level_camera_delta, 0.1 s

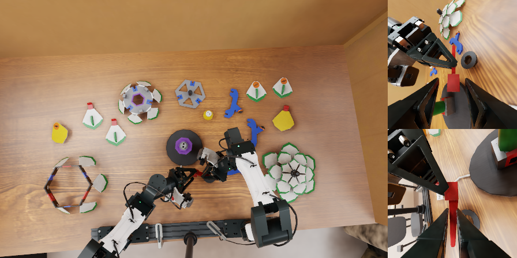R 53 1031 -43, -67 66 -35, 23 63 74, 13. L 4 1025 -50, 83 45 32, -19 78 -59, 47. Camera 1115, 1 99 12, 100 -1 0

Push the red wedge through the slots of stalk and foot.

R500500500500500500487 L505506504499498501499
